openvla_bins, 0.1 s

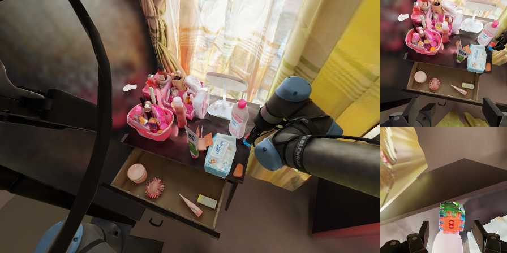R 265 41 730, -4 48 88, -66 65 -39, 64. L -157 -5 250, 17 19 97, 98 10 -20, 88. Camera 696, -10 -58 -81

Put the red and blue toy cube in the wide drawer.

128 130 131 128 128 128 191 128 128 128 128 128 128 255
